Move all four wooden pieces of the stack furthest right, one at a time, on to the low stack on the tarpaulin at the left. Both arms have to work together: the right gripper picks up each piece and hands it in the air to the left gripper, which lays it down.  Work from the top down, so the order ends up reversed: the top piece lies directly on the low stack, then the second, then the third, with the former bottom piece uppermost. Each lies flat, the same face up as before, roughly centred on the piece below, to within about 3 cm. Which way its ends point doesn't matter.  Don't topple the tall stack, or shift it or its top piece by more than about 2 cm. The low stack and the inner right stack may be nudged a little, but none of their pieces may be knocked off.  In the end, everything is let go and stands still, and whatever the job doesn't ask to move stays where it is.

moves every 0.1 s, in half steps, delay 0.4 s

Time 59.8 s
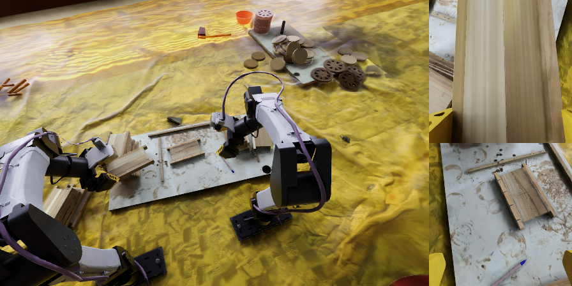C555 R498645355428569503506502600094 L409644325546582534558502418072

R603528554493590480500 L395488441506452490490
R606528553493592480500 L388486447506450490490
R608528552492592482500 L387488448508450490490
R612524553494594483500 L388492451508450490490
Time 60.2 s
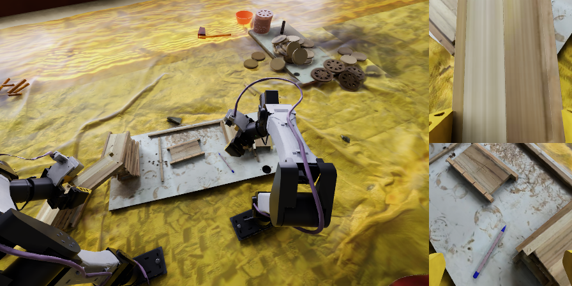C555 R511648361438574527545505589094 L389644312535581547579501439072

R614522554494594483500 L397506457510456491490
R615522552493596484500 L403518463509462493490
R614530550493592484500 L422536475510474496490
R613536547494590487500 L435546485509482499490
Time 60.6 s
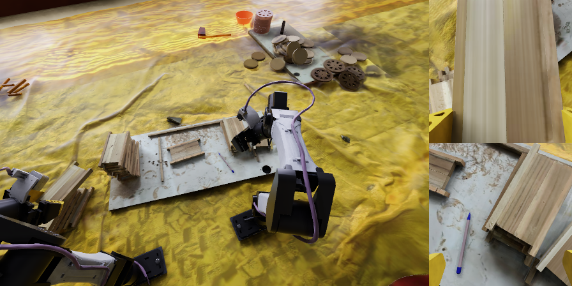C555 R524651366457580542576507565094 L370645301522581554593499464072

R594554540499572487500 L451552493510492502490
R574570532503556486500 L461556495510496502490
R554566522505538487500 L475546499509498499490
R541546521508526486500 L481532499509500499490
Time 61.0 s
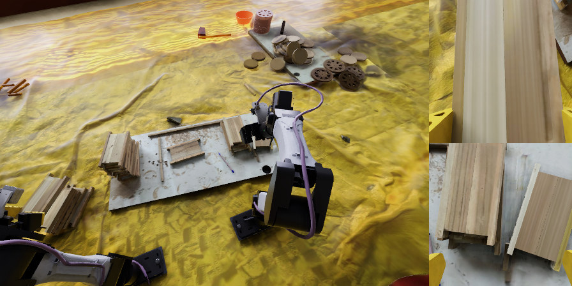C555 R536655372479585549595507529094 L356651293514580558598496482072

R535514525512518487500 L488516502506500502490
R529502525513512488500 L496508500502500501490
R527500517511512489500 L502506501
R525504512508510490500 L504502500
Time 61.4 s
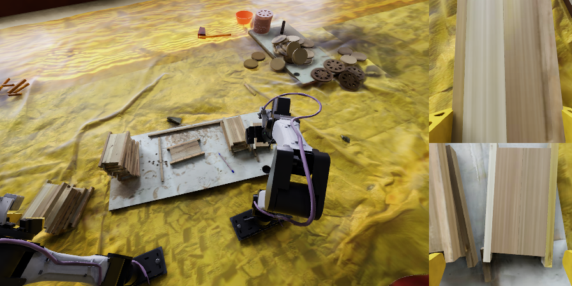C555 R543667373491588547600507507094 L350661292512580558599496484072

R524504510506510490500 L504502500
R525506508506510490500 L505502498
R525506508504510489500 L504502500
R525506508504510491500 L504502500
